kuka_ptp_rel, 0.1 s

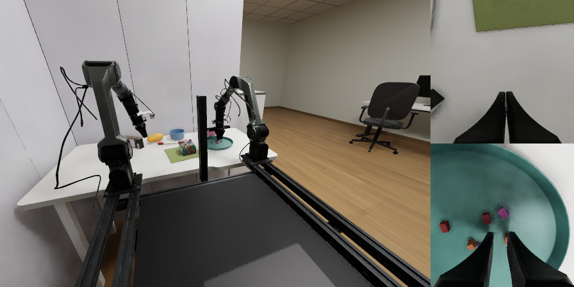R joints 8 118 -71 -2 47 1, 366 -258 32, -1 0 -100, 14 -99 0, 15. L joints -4 101 -65 -16 60 89, 313 219 135, 0 -25 -97, -100 -6 2, 0. Camera -613 165 442, 85 -34 -39, -37 -93 0

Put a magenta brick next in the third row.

R: PTP_REL {A1 0.21, A2 0.47, A3 -0.71, A4 0.01, A5 0.23, A6 -0.20}
R: GRIP(13.7)
